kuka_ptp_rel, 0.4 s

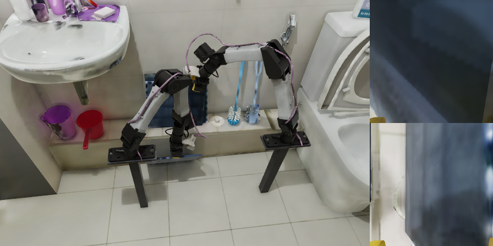R joints 47 115 90 -33 -7 -45, 327 34 349, 26 47 -84, 96 -1 29, 55. L joints -56 137 49 -15 3 34, 119 157 67, -17 16 -97, -98 -1 17, 54. Camera -711 196 1212, 67 -7 -74, -11 -99 0

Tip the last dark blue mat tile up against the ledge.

R: PTP_REL {A1 0.37, A2 -16.78, A3 -15.12, A4 -11.13, A5 5.57, A6 8.63}
R: GRIP(73.9)
L: PTP_REL {A1 10.57, A2 -2.06, A3 8.65, A4 -8.91, A5 -1.71, A6 9.87}
L: GRIP(44.9)
